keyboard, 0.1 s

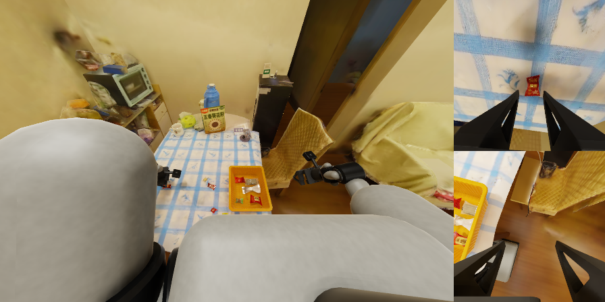R 393 563 364, -13 87 48, 97 0 26, 89. L -358 668 382, -1 100 1, 7 1 -100, 42. Base. Camera 711, 0 72 69, 100 0 0

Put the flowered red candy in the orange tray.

-
